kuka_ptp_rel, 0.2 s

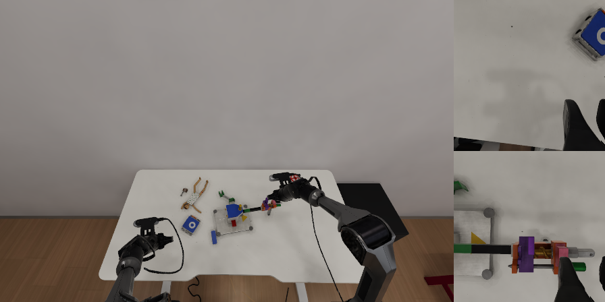R joints 22 110 -74 -3 34 11, 415 -142 184, 34 12 -93, 22 -98 -4, 26. L joints 22 67 -23 -22 27 30, 223 360 186, 41 0 -91, 15 -99 7, 20. Camera -49 76 1019, 67 2 -75, 1 -100 -2

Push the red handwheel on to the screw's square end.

R: PTP_REL {A1 -7.51, A2 4.92, A3 -6.59, A4 12.53, A5 -0.26, A6 -21.06}
R: GRIP(39.9)
